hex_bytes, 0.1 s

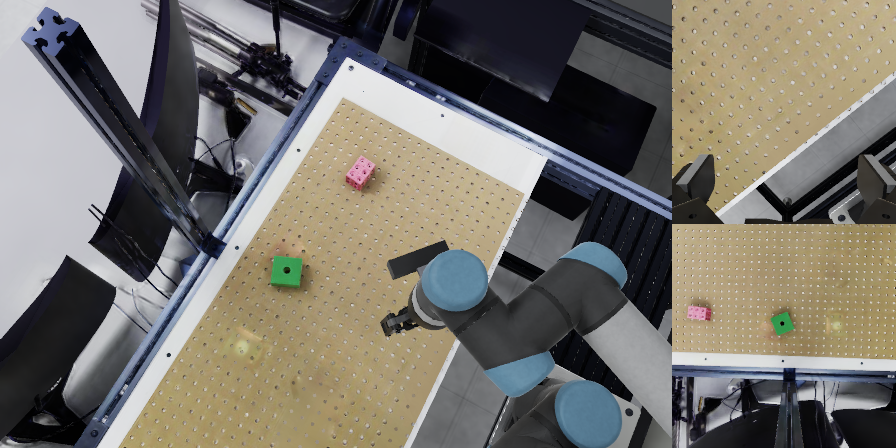R 148 1066 177, -2 100 0, 93 1 36, 85. Camera 1387, 1 95 30, 100 -1 0

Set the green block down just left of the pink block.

8D778583E801803857004
